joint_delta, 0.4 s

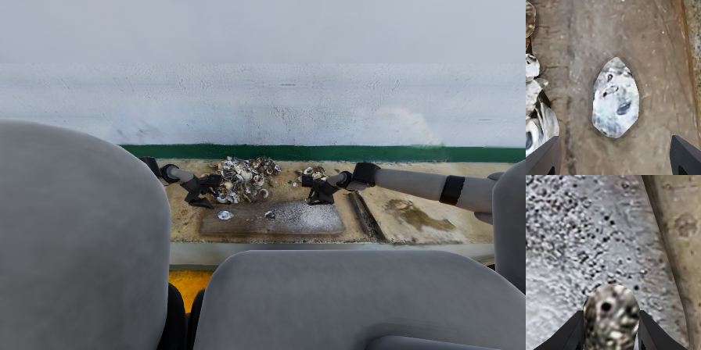R joints -39 63 -61 -113 15 29 -42, 429 -149 76, 5 42 -91, 99 -14 -1, 28. L joints -57 75 -77 -98 17 -11 -54, 393 251 129, -7 -49 -87, -99 12 1, 56. Torso joints 347. Base. Camera 66 60 612, 70 0 -72, 0 -100 0

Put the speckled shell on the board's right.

R511547484498463415490472 L500500500500501498498501 B500500500
